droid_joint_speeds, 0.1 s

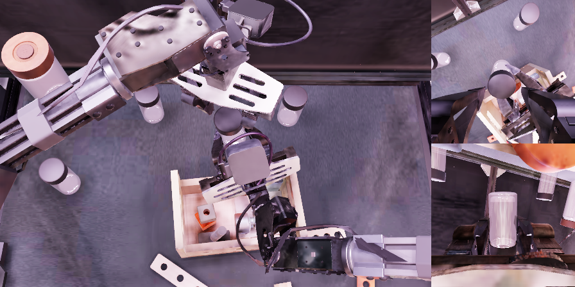R joints -7 23 20 83 -64 -56, 256 -18 148, 93 29 -21, -33 93 -15, 35. L joints 28 35 -47 1 92 -38, 251 -12 210, 9 -15 -99, -43 -90 10, 52. Camera -6 5 752, 36 0 -93, 0 -100 0

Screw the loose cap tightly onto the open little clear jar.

[-0.01, -0.01, 0.01, 0.00, 0.00, 0.00, 1.00, 0.00, 0.05, -0.16, -0.01, 0.11, 0.18, 0.00]
